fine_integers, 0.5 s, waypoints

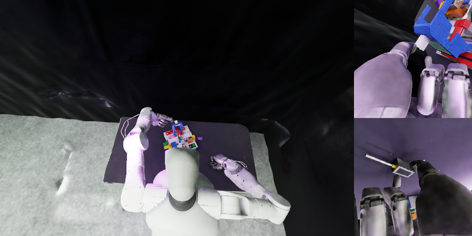R 334 -253 21, -2 26 -97, -100 -6 1, 30, tips -40 -75 199, -36 -111 197, -18 -75 99, 1 -78 91, 19 -87 80. L 601 100 182, -18 -96 -21, 28 15 -95, 29, tips -44 77 197, -42 114 197, -17 75 101, 3 76 93, 21 82 84. Camera -86 36 1324, 53 2 -85, 8 -100 2
33430,-25310,2072,-21503,20229,2919,2991,-3988,-7504,19946,-3587,-11120,19743,-1757,-7467,9886,112,-7829,9054,1934,-8684,8012,60114,9973,18234,5135,23523,-19536,2916,-4403,7679,19709,-4194,11393,19730,-1658,7479,10083,284,7552,9272,2060,8246,8412

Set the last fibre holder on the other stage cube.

33523,-25087,1373,-21455,20172,2870,1035,-3660,-8258,19614,-3347,-10449,19466,-1756,-7465,9888,112,-7829,9054,1933,-8685,8012,60125,9987,18221,5138,23546,-19513,3115,-4392,7731,19694,-4189,11377,19724,-1658,7480,10082,284,7553,9271,2060,8247,8411
